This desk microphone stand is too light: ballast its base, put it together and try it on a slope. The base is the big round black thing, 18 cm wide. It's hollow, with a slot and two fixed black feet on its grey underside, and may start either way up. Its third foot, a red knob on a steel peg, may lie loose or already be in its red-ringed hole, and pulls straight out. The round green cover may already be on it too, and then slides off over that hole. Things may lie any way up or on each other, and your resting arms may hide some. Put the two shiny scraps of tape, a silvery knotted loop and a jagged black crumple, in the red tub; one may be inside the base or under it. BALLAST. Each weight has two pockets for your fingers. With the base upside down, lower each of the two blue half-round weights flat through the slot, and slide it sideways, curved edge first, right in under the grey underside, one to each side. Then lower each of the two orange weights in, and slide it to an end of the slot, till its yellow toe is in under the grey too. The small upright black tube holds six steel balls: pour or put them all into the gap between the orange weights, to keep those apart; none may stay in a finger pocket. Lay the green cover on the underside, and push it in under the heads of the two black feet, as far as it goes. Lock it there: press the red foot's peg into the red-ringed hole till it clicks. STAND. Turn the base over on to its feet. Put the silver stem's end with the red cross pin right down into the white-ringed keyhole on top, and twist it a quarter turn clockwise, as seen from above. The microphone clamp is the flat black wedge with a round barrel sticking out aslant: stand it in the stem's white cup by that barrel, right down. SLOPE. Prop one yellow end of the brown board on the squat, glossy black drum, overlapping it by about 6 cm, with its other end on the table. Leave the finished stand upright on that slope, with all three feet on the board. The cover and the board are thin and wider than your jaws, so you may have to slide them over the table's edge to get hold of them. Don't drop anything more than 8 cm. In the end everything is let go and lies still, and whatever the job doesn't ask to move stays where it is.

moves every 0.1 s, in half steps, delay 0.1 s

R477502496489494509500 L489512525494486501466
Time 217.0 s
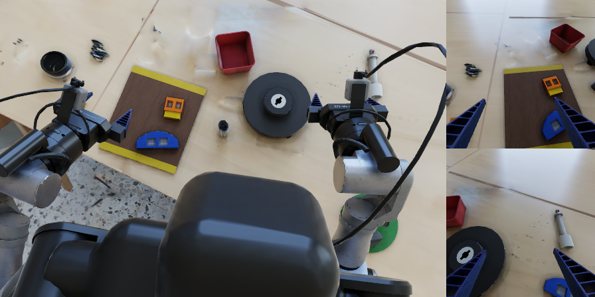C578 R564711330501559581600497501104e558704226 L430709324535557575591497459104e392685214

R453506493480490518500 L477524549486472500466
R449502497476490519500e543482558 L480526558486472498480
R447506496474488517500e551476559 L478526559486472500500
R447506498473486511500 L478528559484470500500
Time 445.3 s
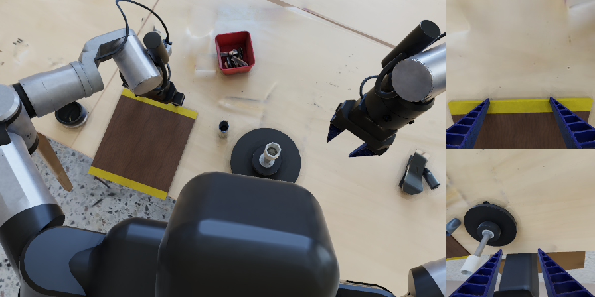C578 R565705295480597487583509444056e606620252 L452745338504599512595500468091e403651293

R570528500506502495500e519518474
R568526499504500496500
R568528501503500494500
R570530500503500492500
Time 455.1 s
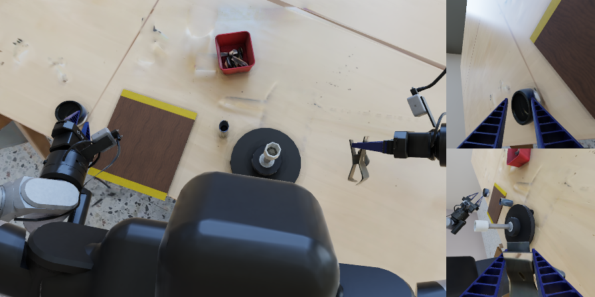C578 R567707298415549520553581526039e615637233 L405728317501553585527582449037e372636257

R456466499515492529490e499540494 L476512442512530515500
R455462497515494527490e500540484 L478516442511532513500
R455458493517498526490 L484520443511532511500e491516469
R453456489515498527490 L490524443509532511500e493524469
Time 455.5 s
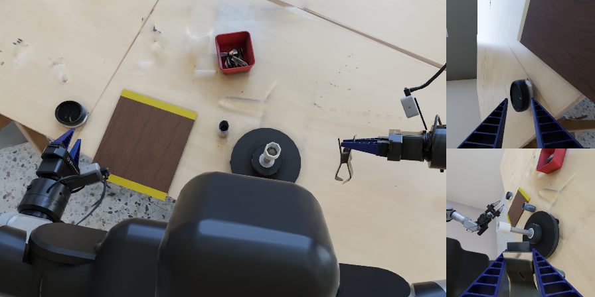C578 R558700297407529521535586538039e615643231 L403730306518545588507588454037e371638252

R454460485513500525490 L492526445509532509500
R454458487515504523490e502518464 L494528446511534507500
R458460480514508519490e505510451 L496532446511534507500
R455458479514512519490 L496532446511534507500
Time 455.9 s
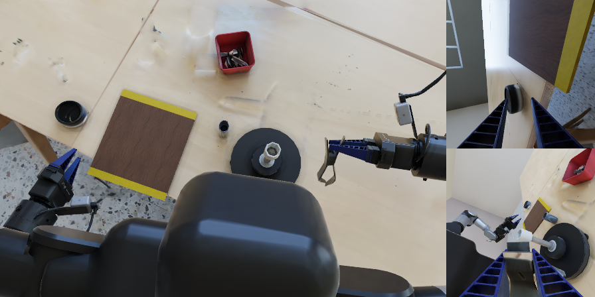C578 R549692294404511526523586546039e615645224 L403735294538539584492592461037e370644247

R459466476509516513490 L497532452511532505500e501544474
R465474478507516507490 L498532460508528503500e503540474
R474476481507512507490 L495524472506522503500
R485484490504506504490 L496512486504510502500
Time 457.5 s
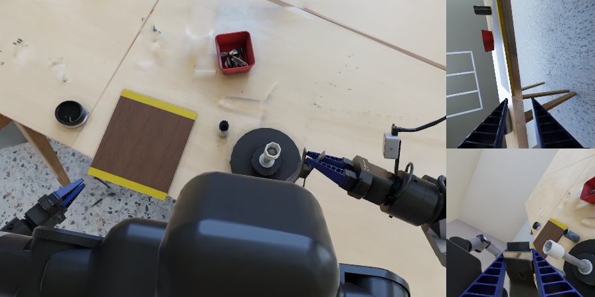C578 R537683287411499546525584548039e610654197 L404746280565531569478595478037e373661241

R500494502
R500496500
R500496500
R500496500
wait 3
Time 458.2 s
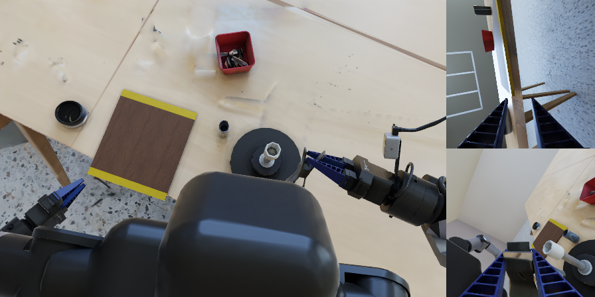C578 R537682287411499546525584549039e609656196 L404746280565531569479595478037e373662241

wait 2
R482494500513500495490
R464490498525500489490
R455486497529500487490e476544479
R454486499529502487490e469554477
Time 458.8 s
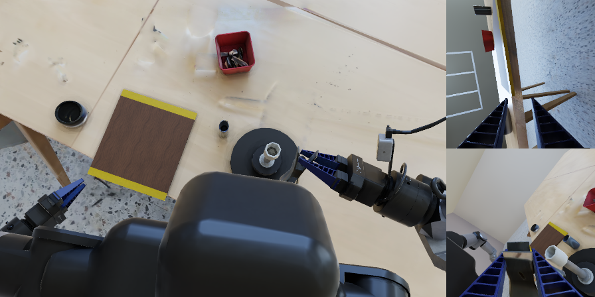C578 R531681286411499546530574560039e607659195 L404746280565531569479595478037e373662241

R458486505529502489490
R462492502523500489490
R468496501517500492490e475542495
R474500503513500495490e469550493
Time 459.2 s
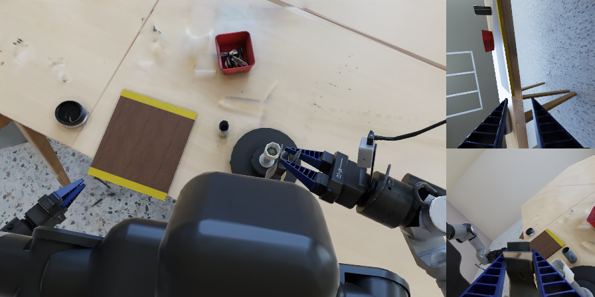C578 R523680286411499546536560572039e603667192 L404746280566531569479595478037e373662241

R483496506512500497490
R484498504510500497490
R486502502508500497490e475532497
R486502502508500497490e470538497
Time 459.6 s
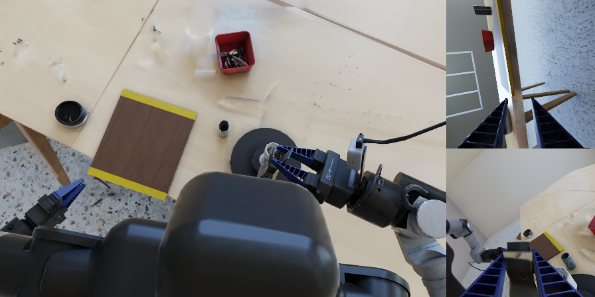C578 R519681287411498546538554576039e599673192 L404746280566531569479595478037e373662241

R489496505508500497490
R488498503508500497490
R490500501e476528499
R494500501e478524498
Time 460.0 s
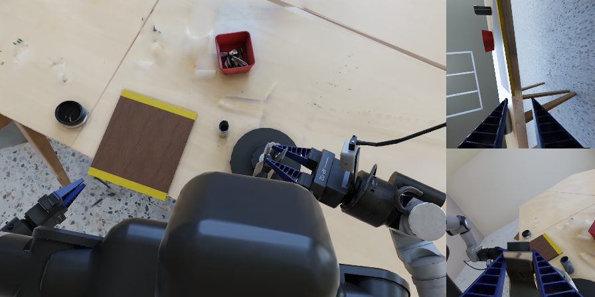C578 R517681287411498546539549578038e595678192 L404746280566531569479595478037e373662241

R500496502
hold
hold
R500504502
R500508502
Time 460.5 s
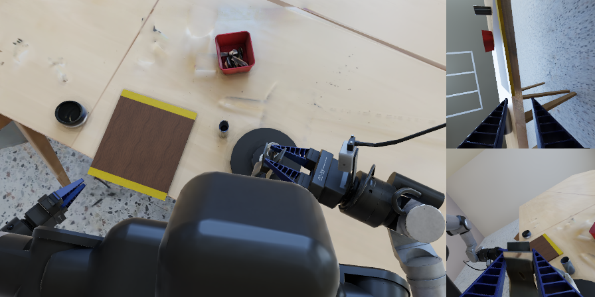C578 R517681287411497546539549578038e592680191 L404746280566531569479595478037e373662241

R500508502
R500510500e476524499
R500512500e468530498
R502506504
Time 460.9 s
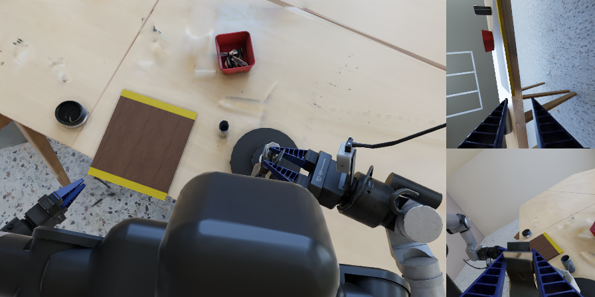C578 R517683287411497546539549578038e590683191 L404746280566531569479595478037e373662241

R500506500496500500490
R498508496492500503490
R500508502489500505490e488512501
R505504510485500508490e491512509
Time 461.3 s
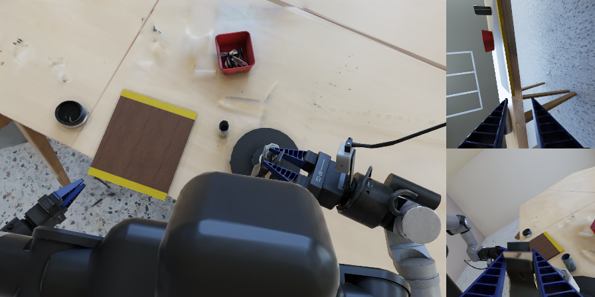C578 R517683287411497546538554576038e588684191 L404746280566531569479595478037e373662241

R505502508490500505490
R503502506490500505490
R505502508485498508490
R503502506490498505490
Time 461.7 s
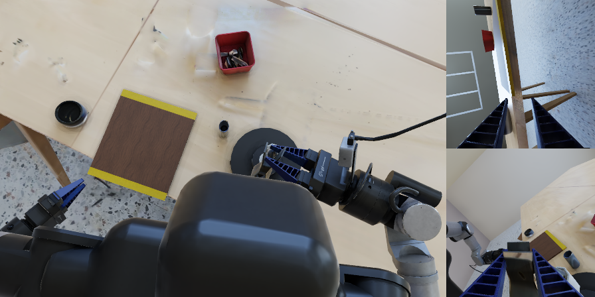C578 R518683289412497547535562570038e588685192 L404746280566531569479595478037e373662241

R503502506490500505490
R505502510485500508490
R503502506489498505490
R503504506490498503490
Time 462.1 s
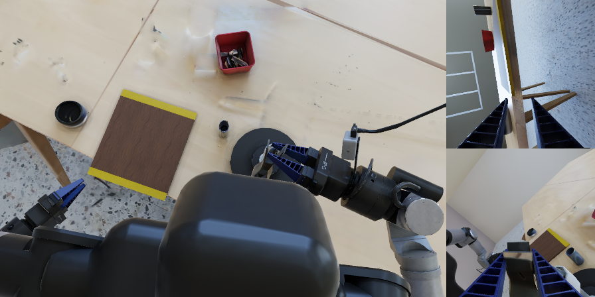C578 R519684290412497546532568566038e590685194 L404746280566531569479595478037e373662241

R503504510489500505490
R503504508490500505490
R503504508490500505490
R505504510487500507490
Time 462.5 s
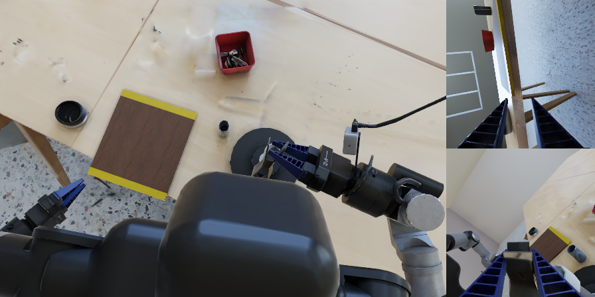C578 R519684292412497547529575560038e591685196 L404746280566531569479595478037e373662241

R505502508490500505490
R505504510490500505490
R505504511487500505490
R503504510490500505490
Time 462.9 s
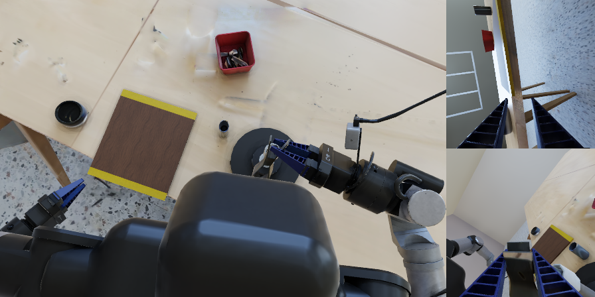C578 R520685294412498547526580554038e592685198 L404746280566531569479595478037e373662241

R501506506496500502490
R500512504496500502490
R500512502
R502512502496500502490
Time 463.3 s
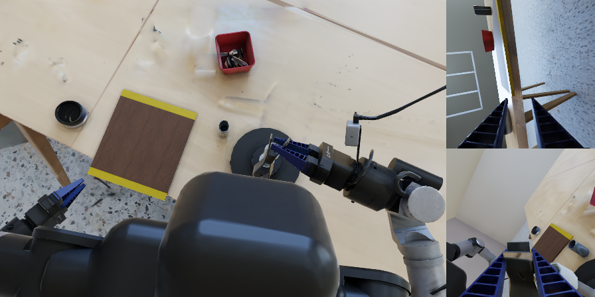C578 R521687294412498547525582552038e592685199 L404746280566531569479595478037e373662241

R502512502
R500510504496500502490
R500510504
R500512502496498502490
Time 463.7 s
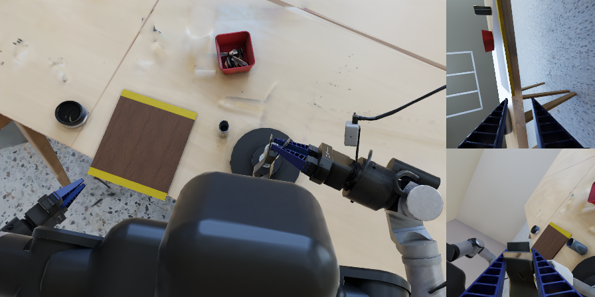C578 R521689295412498547525583551038e592685199 L404746280566531569479595478037e373662241

R500510502
R500506502
R500506500
R500506500
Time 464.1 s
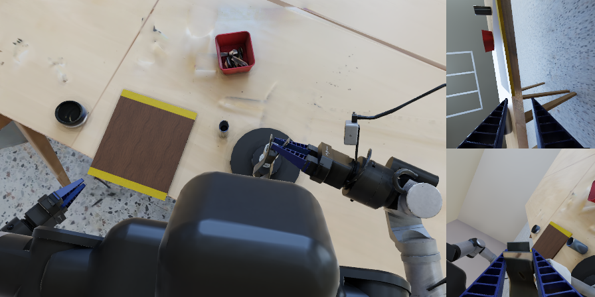C578 R521689295411497546523583550038e591686200 L404746280566531569479595478037e373661241

R500506500
R500506500
R500506500
R500506500
R500506500
R500506500498500500519 L518500518
R500506500498500500519 L536500536
R525506487498500500515 L541496546
R550502474 L539496542
R562504475 L523480526500498500464
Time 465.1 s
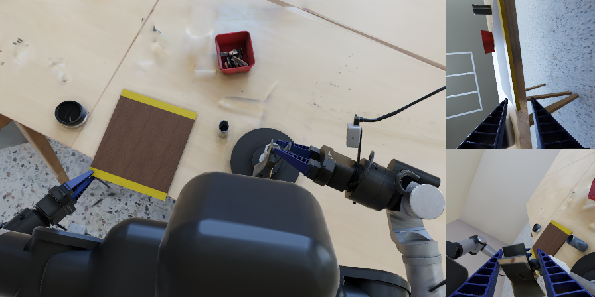C578 R525690292411497546522584550055e592685198 L412746288566531569478595477037e372658244

R562504475 L509462513500498500464
R565502489 L505456506500500500479
R567500505 L507458505500500500488
R566498517 L507458505500500500489
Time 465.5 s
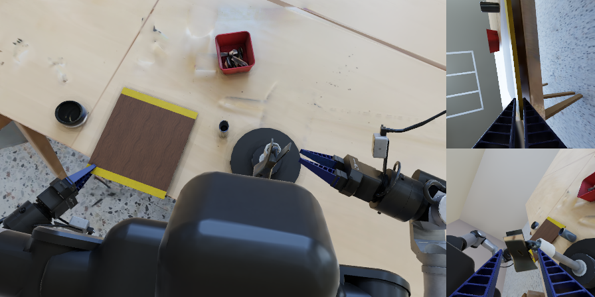C578 R538690289411497546522584549055e594682196 L414737290565531569479595478012e371652246

R567498521 L507458505500500500490
R540498514e504504518 L504476502
R536500514e502506516 L504478502
R540500514 L504474502
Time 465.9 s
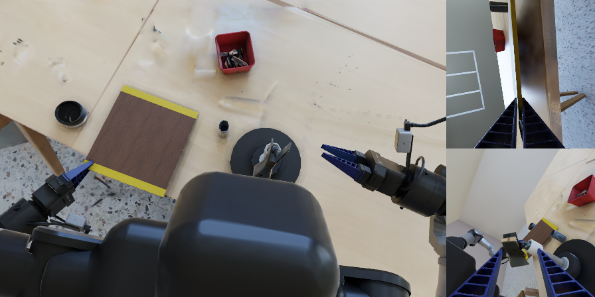C578 R549690292411497546523584549055e597681200 L415730291565530569479595478009e370644246

R542500516 L504474502
R523498510 L502488500
R519498510 L502490500
R521498508 L502488502
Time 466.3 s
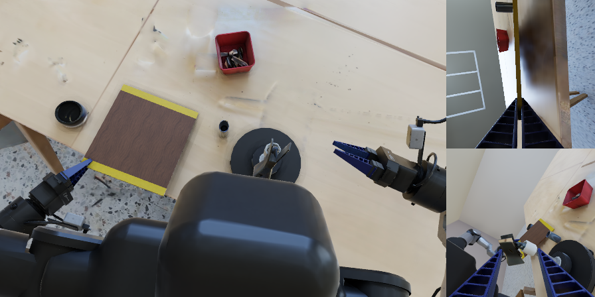C578 R554690293411497546523584549055e598681203 L415727291565530569479595478008e370641247

R523498508 L502488502
R519498508 L500490500
R515498506 L500492500
R513498505 L500494500
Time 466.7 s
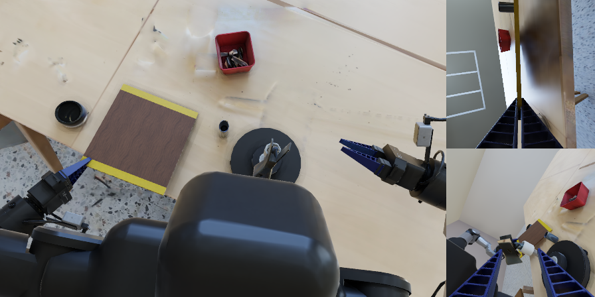C578 R557691295411497546523584549055e599680205 L415724292565530569479595478007e370638247

R511498505 L502496500
R511498507 L502496500
R511498505 L500494500
R508498503 L500496500
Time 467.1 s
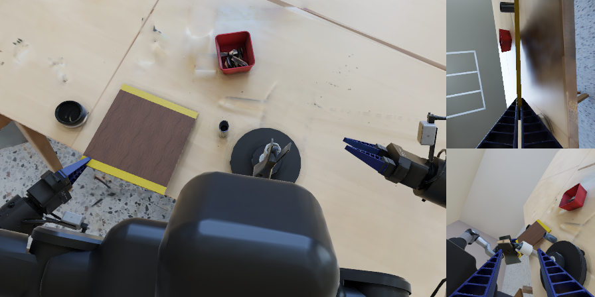C578 R559691295411497546523584549055e599680207 L416723292565530569479595478006e370637247

R504498502
R502498502
R502498502
R502498502
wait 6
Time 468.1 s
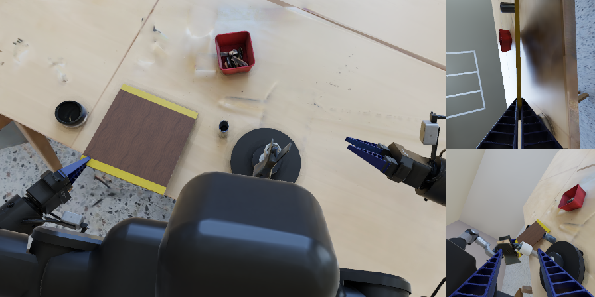C578 R560690295411497546523584549055e600680207 L415721292565531569478595477006e370634247

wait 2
L496458502500498498495
L492418505502498498495
L476440521511490487495
L461484532518482480495
L450514536518480482495
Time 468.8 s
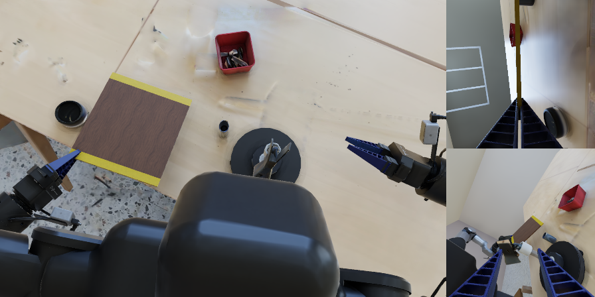C578 R560690295411497546523584549055e600680207 L409714297561520577489598484006e370635247

L448518536516480484495
L448522536515480488495
L448522536513482491495
L448520536509484493495
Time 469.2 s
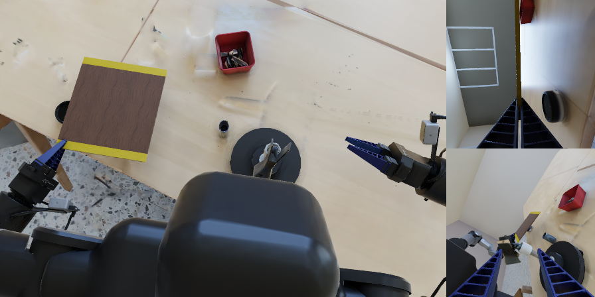C578 R560690295411497546523584549055e600680207 L400718303552509585498600491006e370647246

L447518534508484495495
L447518534504488500495
L447518534498490502495
L444512540494492505495
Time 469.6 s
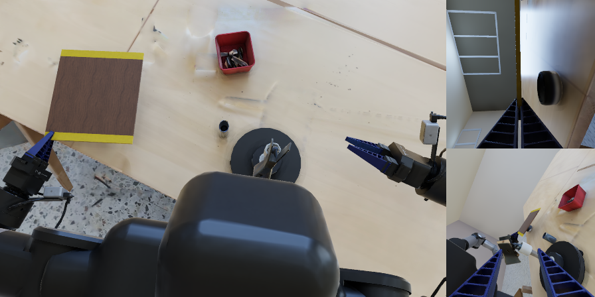C578 R560690295411497546523584549055e600680207 L389724310543509590499600491006e371654246

L448510542492494503495
L469500528
L474498523498498502495
L469502528496496500495
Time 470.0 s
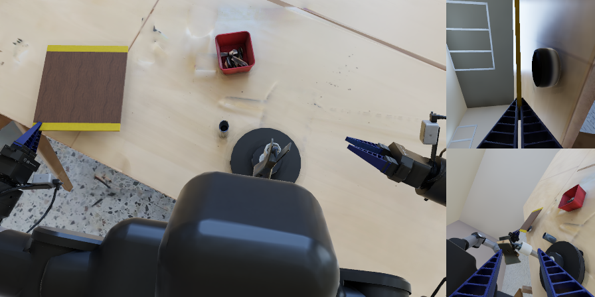C578 R560690295411497546523584549055e600680207 L381727316540514591498599485006e372654247

L467498530498496500495
L482494518
L486496516500500498495
L484498516
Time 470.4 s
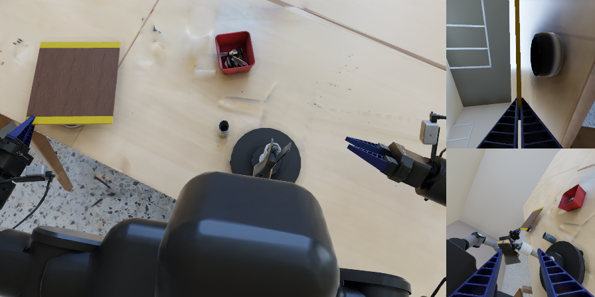C578 R560690295411497546523584549055e600680207 L376727320538517591499598482006e372654248

L484496516500498498495
L489498513
L491494511
L491494511
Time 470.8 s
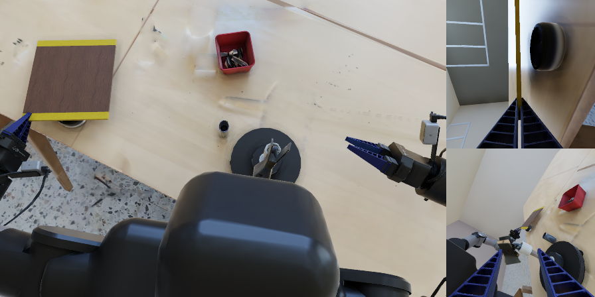C578 R560690295411497546523584549055e600680207 L373728322538518591499598481006e372655249

L493496511500500498495
L495496511
L493494509
L495494507
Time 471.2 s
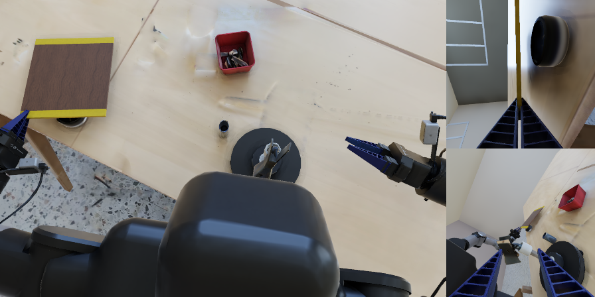C578 R560690295411497546523584549055e600680207 L371728324537518591500598480006e373656249

L498496504
L500496502
L502494502
L502494502
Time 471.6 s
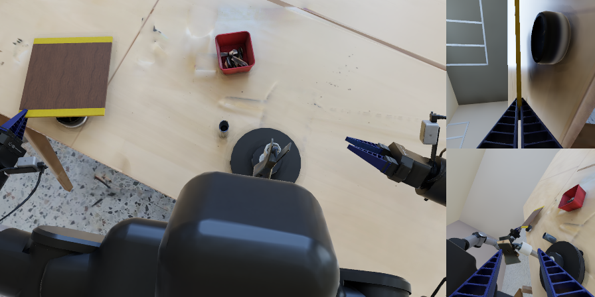C578 R560690295411497546523584549055e600680207 L371728324537518591500598480006e373656249

L502494502
L502494502
L502494502
L500494502
L500494502
L502494502
L502494502
L500494502
L500494502
L500494502
L500494502
L500494502
L502496502
L502496502
L502496502
L500494502
L502494502
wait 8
L498514500
L498530500500498500495
L498534500
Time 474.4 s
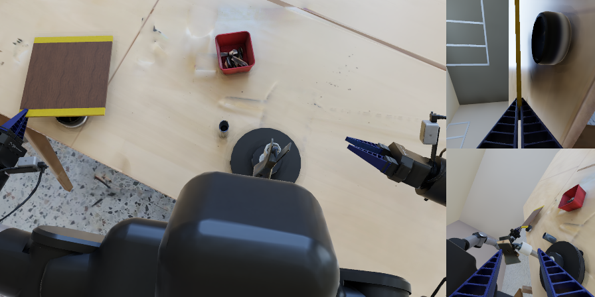C578 R560690295411497546523584549055e600680207 L372730324538517591500598481006e373658249

L496528500
L494508499500498500540
L496494498500500500540
L498490496498500500534
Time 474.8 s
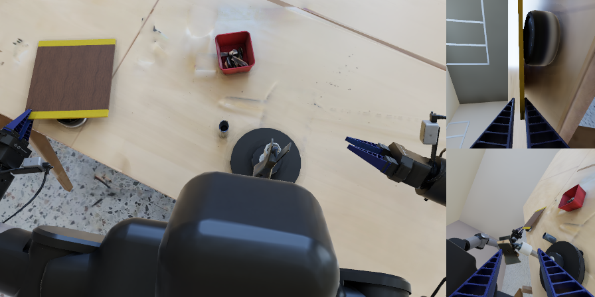C578 R560690295411497546523584549055e600680207 L371731325537516591500598482037e375662249

L500492496498500500514
L500498496
L500504496
L491506475
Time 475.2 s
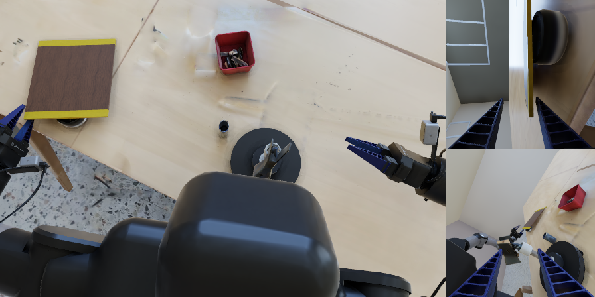C578 R560690295411497546523584549055e600680207 L371729325537516591501598482050e374660249

L481508452
L476506442
L478502448
L484500468
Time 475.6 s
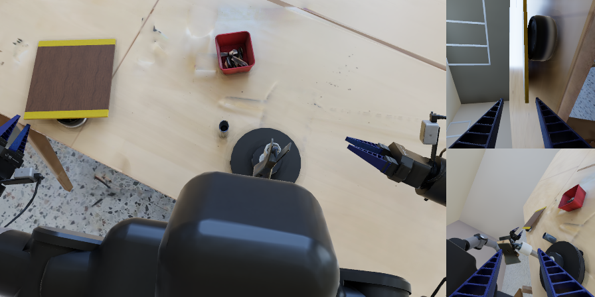C578 R560690295411497546523584549055e600680207 L368729316538516591501598483050e373658246

L490470479
L492434483
L495458487
L501498490
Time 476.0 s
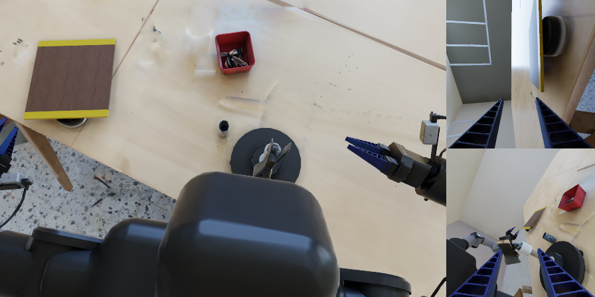C578 R560690295411497546523584549055e600680207 L366719313538516591500599483050e371651246

L501510492
L497508494
L497508494
L497508494
L497508494
L499508494
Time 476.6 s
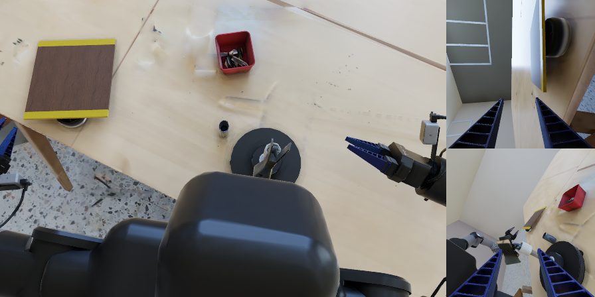C578 R560690295411497546523584549055e600680207 L366720313537516591500598482050e370650245

L500506496
L500504498
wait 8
L528506495497502494492
L555512490497504490492
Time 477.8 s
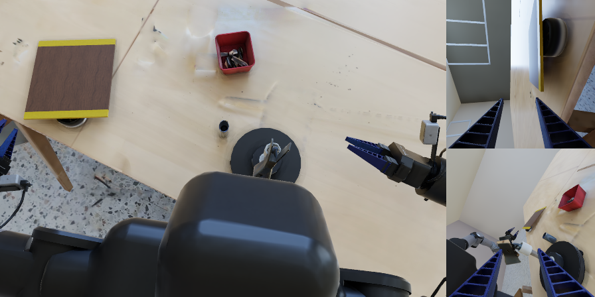C578 R560690295411497546523584549055e600680207 L368721312538517591502598481047e370650245

L567512491497504488500
L568510493497504490500
L567508491497506490500
L565508489497506488500
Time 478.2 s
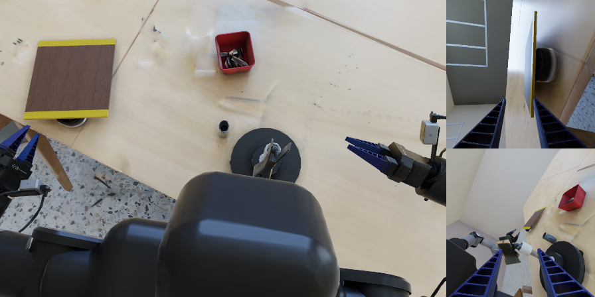C578 R560690295411497546523584549055e600680207 L382724309542517589508597478043e370649246

L565510489497506488500
L567510489497506488500
L567510489495506489500
L567510489495508490500
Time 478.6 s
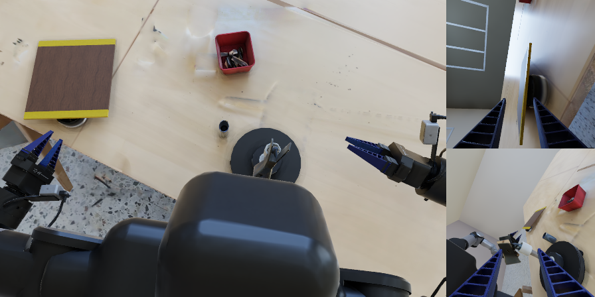C578 R560690295411497546523584549055e600680207 L396726306547517587515595474043e371650246

L569508488497508490500
L567508487497508488500
L567506487495508489500
L567506487493508491500
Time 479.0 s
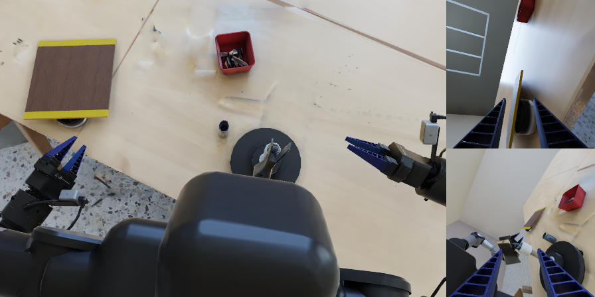C578 R560690295411497546523584549055e600680207 L410729303553516583520593469043e371652247

L569504486493510491500
L567504487493512491500
L567502487491512491500
L567502487491510489500
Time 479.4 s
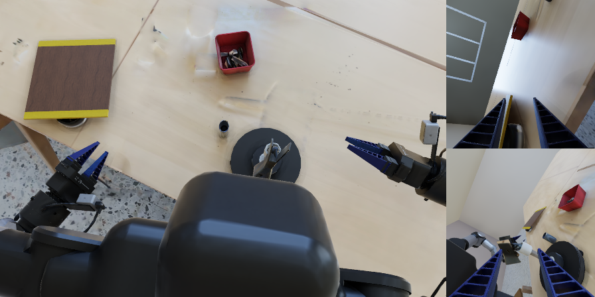C578 R560690295411497546523584549055e600680207 L426730299561518577523589461043e372653248

L567500489491510489500
L569500488489512491500
L569496488489514489500
L569496488489514489500
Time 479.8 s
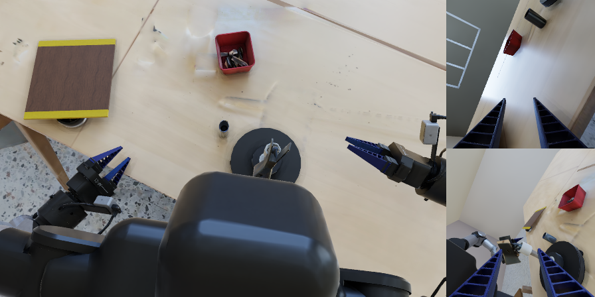C578 R560690295411497546523584549055e600680207 L438731297568519570525584452043e372654250

L567496491487514489500
L569494490485514490500
L569492490485516490500
L568492493485516490500
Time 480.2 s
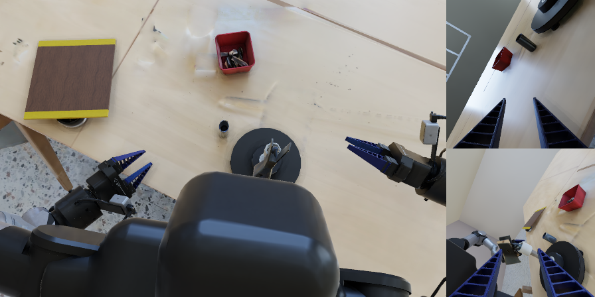C578 R560690295411497546523584549055e600680207 L453731294577522560525576440043e373654253

L568490495485516490500
L570488494483516490500
L570488494481518490500
L568486497479518488500
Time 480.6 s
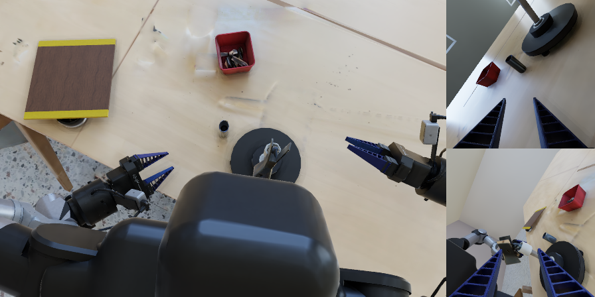C578 R560690295411497546523584549055e600680207 L467729292585524547522564427043e375654258

L568482501479518488500
L569482503479520488500
L569480503477520488500
L565482505477520490500
